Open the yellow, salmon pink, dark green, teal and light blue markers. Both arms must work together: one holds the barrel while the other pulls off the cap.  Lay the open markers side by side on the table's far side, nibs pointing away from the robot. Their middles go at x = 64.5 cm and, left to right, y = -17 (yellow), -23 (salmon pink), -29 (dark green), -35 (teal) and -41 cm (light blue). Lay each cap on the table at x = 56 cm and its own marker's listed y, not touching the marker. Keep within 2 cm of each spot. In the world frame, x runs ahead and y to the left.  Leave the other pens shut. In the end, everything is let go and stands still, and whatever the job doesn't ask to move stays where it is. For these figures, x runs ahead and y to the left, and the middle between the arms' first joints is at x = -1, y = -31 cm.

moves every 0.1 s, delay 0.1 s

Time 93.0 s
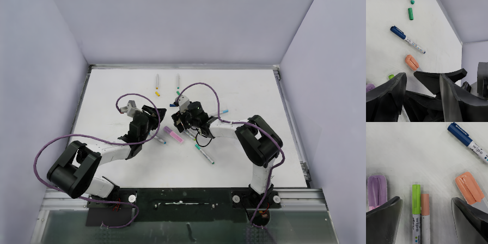C560 R496728387442555560571499570061 L475707383525528593549414513046

R498501499
R498501499
R498501498
R498501499
R498501499
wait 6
R502503500500499500460
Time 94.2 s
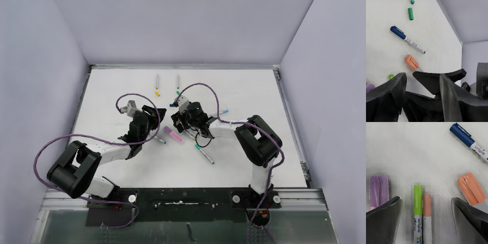C560 R495728386442555560571498571061 L475707383525528593549414513046

R504505500500499500460
R505511501500499500471
R506514502
R505514503
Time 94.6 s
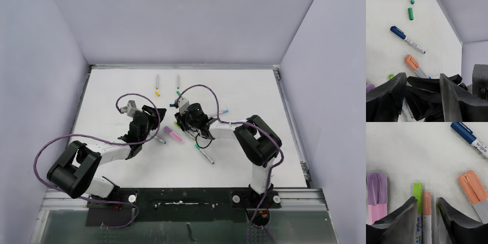C560 R495731386442555560570498571022 L475707383525528593549414513046

R503512503
R503512502
R504515501
R507520498497499499500
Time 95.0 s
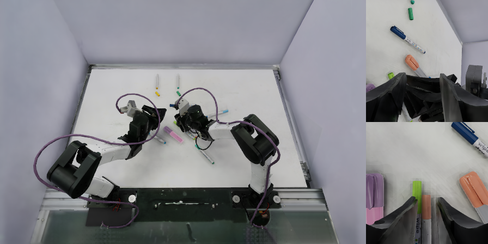C560 R495732387441552561570497571022 L475707383525528593549414513046

R509525496495499497500
R512528494493499496500
R514531492492500495500
R516531492491500494500
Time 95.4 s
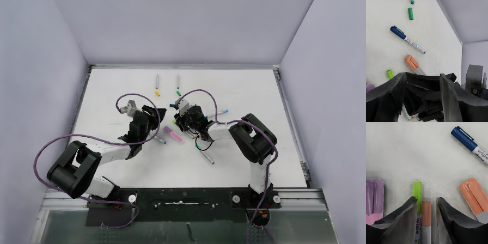C560 R494732388439549562570497571022 L475707383525528593549414513046

R517531492491500493500
R518531492490500493500
R519531492490500492500
R518531492490500492500
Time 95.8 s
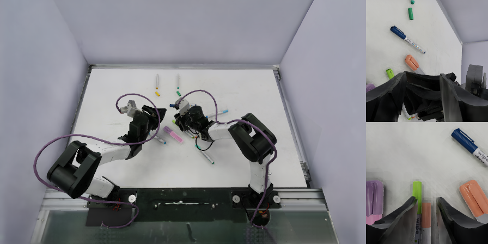C560 R493732388437547562569497572022 L475707383525528593549414513046

R518530492490501492500
R516522494492501493500
R515514497493501494500
R514514497493501494500
R514514497493501494500
R514514497493501494500
R514514497493501494500
R514514497493501494500
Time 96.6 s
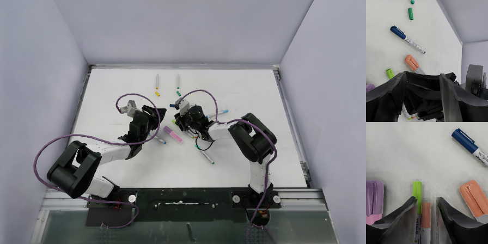C560 R493732388437547562569498572022 L475707383525528593549414513046

R514514497493501494500
R513514496493501494500
R511514494494501494500
R505512491494500495500
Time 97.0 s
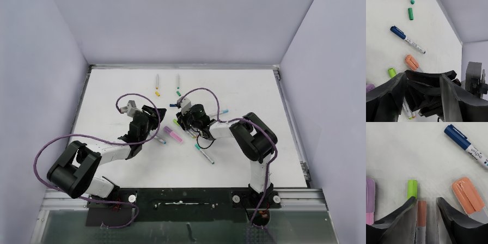C560 R496733390438549562570498572022 L475707383525528593549414513046

R504511491495500496500
R500503496
R500502496
R500502496
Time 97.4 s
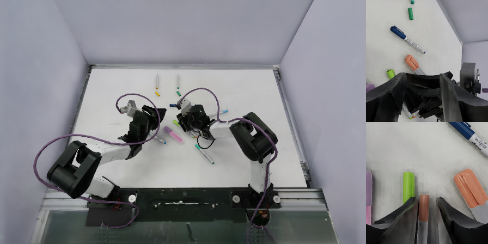C560 R497735388440553560570498572022 L475707383525528593549414513046

R500506495
R502510494497500498500
R502513493497500498478
R503517492496500497478
R503517491496500498487
R502517490496499498489
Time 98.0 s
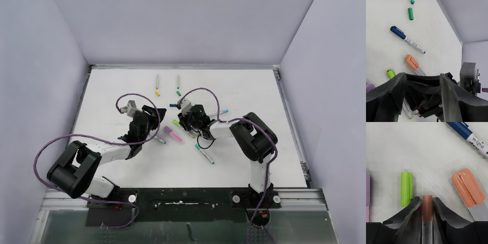C560 R498735389441553560570497571011 L475707383525528593549414513046

R502515490496499498489
R502513490496499498489
R502500490496499498490
R502487490496499498490
R502472490495499498490
R501457492496500499490
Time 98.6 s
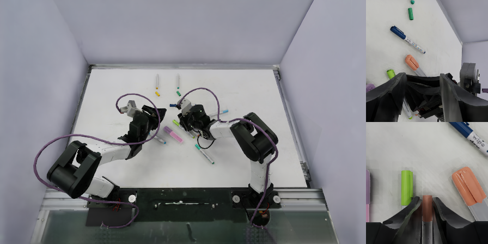C560 R498735388442555559570497572011 L475707383525528593549414513046

R497448497
R492443504501501506490
R490445507501502509490
R490456510498505514490
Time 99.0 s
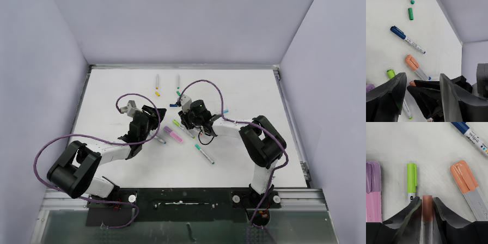C560 R500727386444560556570498572011 L475707383525528593549414513046

R489464514495508518490
R487467517493511524490
R483466519492512527490
R480467521492512530490
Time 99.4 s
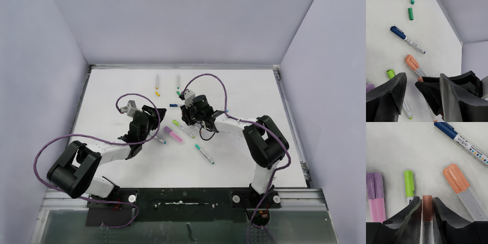C560 R501723388444560557576509565011 L475707383525528593549414513046

R477468523492512531490
R477470524492512532490
R477470524492513532490
R477467525493513532490
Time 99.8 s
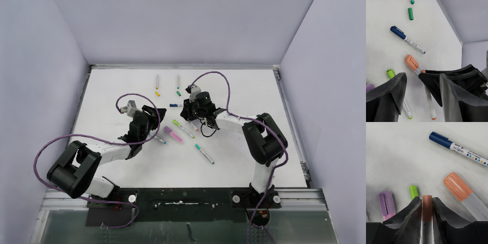C560 R500722393440554559580532551011 L475707383525528593549414513046

R477465526493513532490
R478463527493513532490
R479464526493513532490
R480464526493513532490
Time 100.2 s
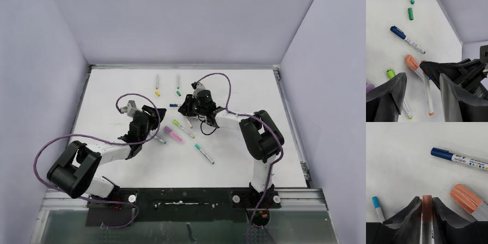C560 R497720398439548562577554534011 L475707383525528593549414513046

R480464525494513532490
R481465525494512531490 L503501500
R482465524495511530490 L506502501
R485469521498509525490 L512505503
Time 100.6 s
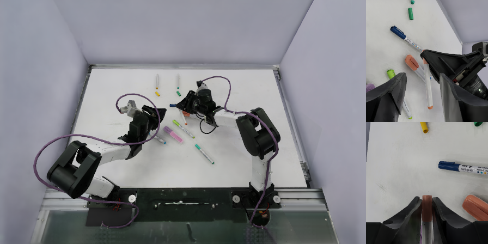C560 R495719403438543566567573516011 L475707383525528593549414513046

R487472518501507520490 L518506504
R488474514503504516490 L519503506
R489477512505503513490 L518498506
R490480510506502510490 L513495507503498498500
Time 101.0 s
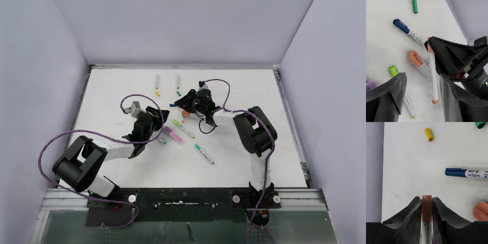C560 R494719406437539568558581507011 L479711383526531591550415515046

R491482509506501509490 L510496507503497498500
R492484508506501507490 L509497506503497499500
R492486507506501507490 L509498505503498499500
R493488507506500507490 L510498505503498499500
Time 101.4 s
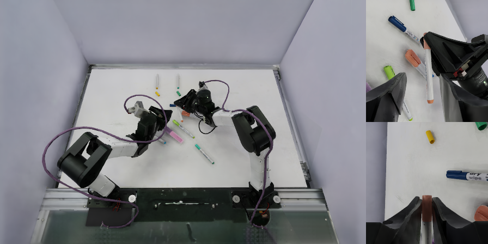C560 R493719407437537568556583506011 L482712384525531592550415515046

R493486506506500506490 L508496505503498499500
R493486505505500506490 L506494504503498499500
R494484505505500506490 L504493504503498499500
R494483505505500506490 L503493503503499499500
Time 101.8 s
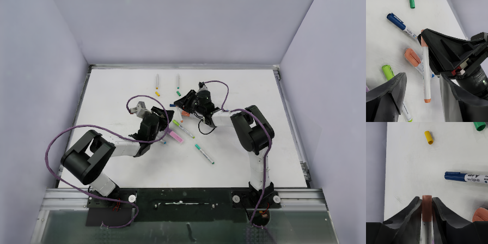C560 R493720407437536569555583507011 L484713384525531592550415515046

R494483505505500506490 L503494503503499499500
R494483505505500506490 L503494503503499499500
R494484505505500506490 L503495503503499499500
R494483505505500506490 L503495502
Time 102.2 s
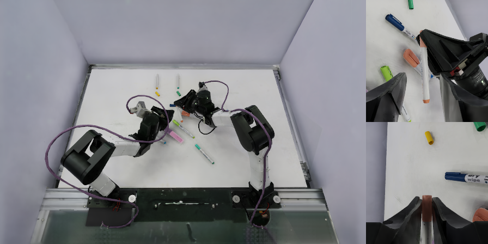C560 R493720407437536569555583507011 L484712384525530592550414515046

R494485504505500505490 L502496502
R494486503504500505490 L502496502
R495487503504500504490 L502496502
R495488503503500504490 L502496502
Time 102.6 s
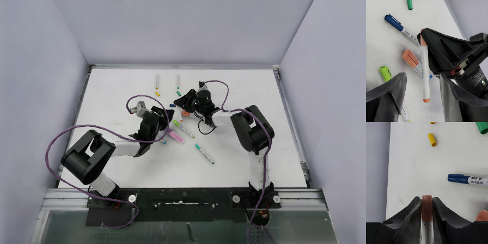C560 R493719408437534569554584508011 L484712385526530592549414514046

R495488503503500504490 L502497502
R495488503503500504490 L502497502
R495488503503500504490 L502497502
R495488503503500504490 L502497501
R495488503504500504490 L502497501
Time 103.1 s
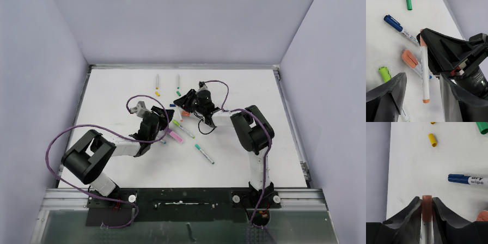C560 R493719408437534569554584508011 L484712385525529592549414514046

R495489502503500504490 L502497501
R496491502503500503490 L502497501
R496493501 L502497501
R497495501 L502497501
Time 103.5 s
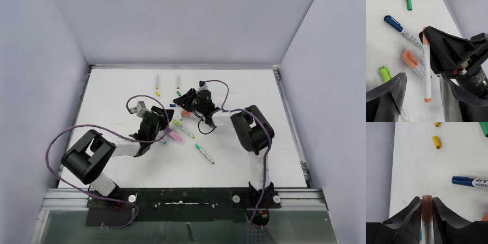C560 R492717408436532570552585509011 L484712385525529592549414514046

R497495501 L502497501
R497495501 L501498501
R497495501
R497495500
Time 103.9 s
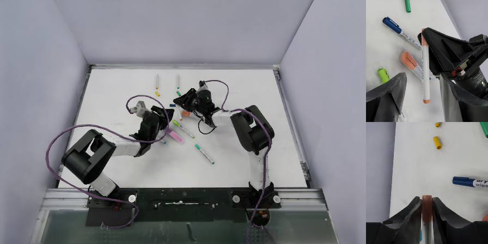C560 R492717408436532570552585509011 L484711385525528593549414513046

R497495501
R497495501
R497496501
R497495501
R498498500501499500490 L504501500499500500500
R500500500499499500490 L507502499
L514506499497499499500
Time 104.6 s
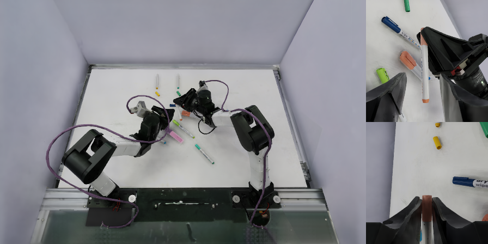C560 R492717408436532570552585509011 L485711385525528593549414513046

L519511499496499499500
L523515501496498499500
L522519503496498500500
L516518503496498501500
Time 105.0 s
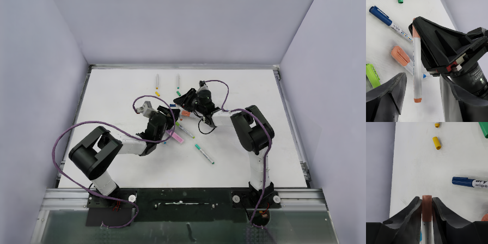C560 R492717408436532570552585509011 L492713385526529592548413513046

L511514503498498500500
R499498500 L503507503
R499498500 L500504502
R499498500 L499501501499498499460
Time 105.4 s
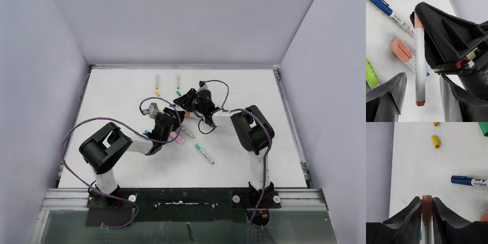C560 R492718408436533570552585508011 L497717386525531592549414515046

R499498501 L499499501500498499460
R499498501 L499499500499499499465
L499500500499499499489
L499500500499499499490
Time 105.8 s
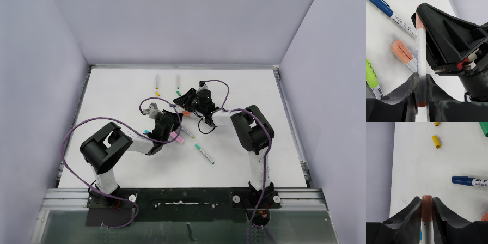C560 R492718408436532570552585508011 L497717386524531592549414516011

L500500500499500499490
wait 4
R499500504
R498500509
R494501521
